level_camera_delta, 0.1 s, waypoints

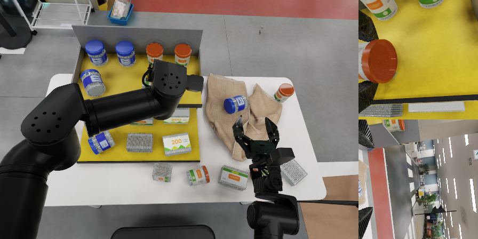R 300 656 361, -3 0 100, 99 15 3, 95. L -50 695 480, -17 89 42, -12 40 -91, 60. Camera 866, 5 89 44, 100 -6 0

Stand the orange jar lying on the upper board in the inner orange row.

L500482498500499500459
